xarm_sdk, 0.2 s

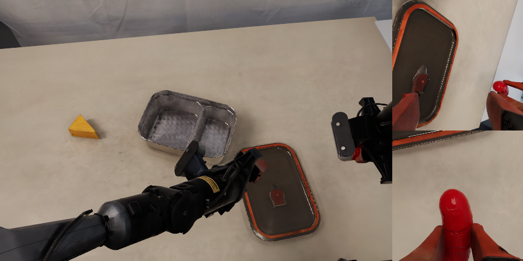R 238 -391 125, 10 -5 -99, 99 -10 10, 25. L 211 -155 135, 38 -70 -60, 31 -52 80, 62. Camera -14 -24 717, 50 -6 -86, -13 -99 0
right.set_servo_cartesian([238.4, -390.8, 125.4, 174.0, 2.4, 84.0])
right.set_gripper_position(213)
left.set_servo_cartesian([210.7, -155.4, 134.8, 127.0, 1.0, 29.3])
left.set_gripper_position(530)

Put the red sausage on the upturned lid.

right.set_servo_cartesian([225.0, -360.0, 117.7, 174.7, 2.4, 86.8])
right.set_gripper_position(0)
left.set_servo_cartesian([228.2, -145.7, 154.9, 129.5, 1.9, 27.5])
left.set_gripper_position(537)
